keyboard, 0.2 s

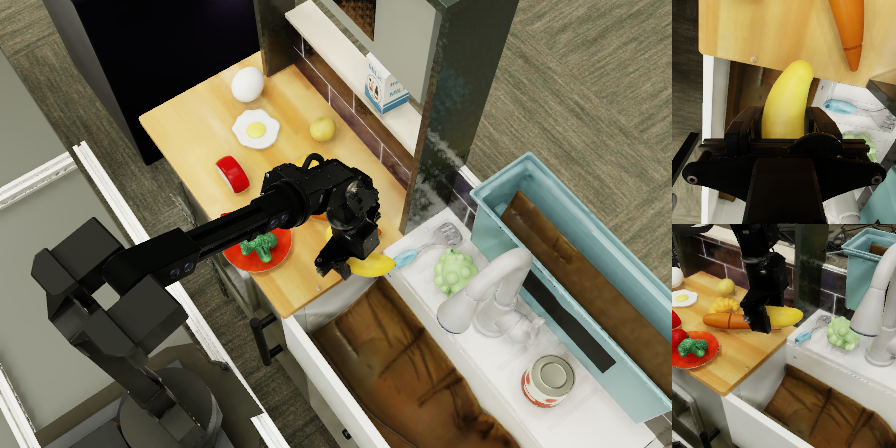R 17 757 351, 10 99 -5, 66 -3 75, 32. Camera 993, 0 89 46, 100 0 0

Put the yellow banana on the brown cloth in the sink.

> d18 f11 s21 k1 q2 l2 x7
